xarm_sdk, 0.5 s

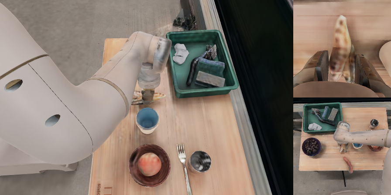R 532 35 45, 0 0 -100, -4 -100 0, 53. Camera 502 -329 754, 4 45 -89, 100 -7 0
arm.set_servo_cartesian([532.3, 35.1, 44.8, -179.8, -0.2, -2.2])
arm.set_gripper_position(279)

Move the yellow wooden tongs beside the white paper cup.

arm.set_servo_cartesian([531.2, 31.2, 31.2, -179.8, 0.2, -1.8])
arm.set_gripper_position(380)
